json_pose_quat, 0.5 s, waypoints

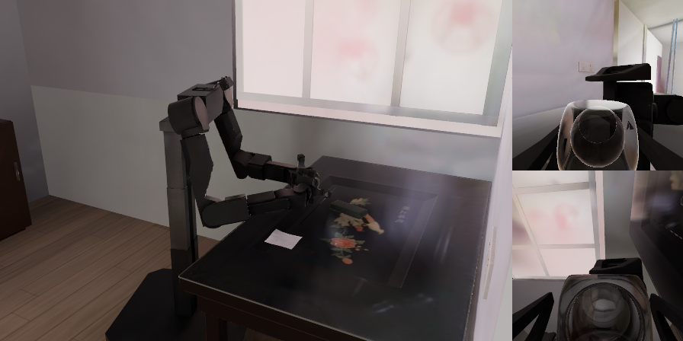R 552 -21 180, 19 98 8, -3 8 -100, 99. L 552 -20 180, 39 -86 34, -91 -41 0, 59. Base. Camera 632 -1734 840, -16 93 -34, 99 17 0
{"right": {"position": [0.552, -0.021, 0.180], "rotation": [0.731, -0.675, 0.081, -0.053], "gripper": 0.099}, "left": {"position": [0.552, -0.020, 0.180], "rotation": [0.445, 0.484, -0.312, 0.686], "gripper": 0.059}, "base": [0.000, 0.000, 0.000]}

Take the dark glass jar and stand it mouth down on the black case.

{"right": {"position": [0.543, -0.076, 0.172], "rotation": [0.732, -0.673, 0.087, -0.050], "gripper": 0.100}, "left": {"position": [0.551, 0.036, 0.167], "rotation": [0.412, 0.566, -0.320, 0.638], "gripper": 0.046}}
